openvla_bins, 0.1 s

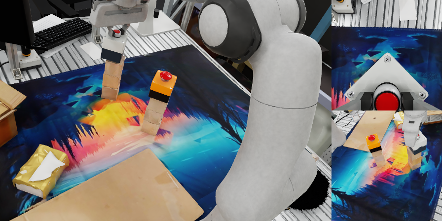R -165 -266 959, -26 71 66, 73 -29 61, 30. Camera 789, 23 -69 -68

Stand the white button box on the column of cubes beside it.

128 128 128 127 128 128 73
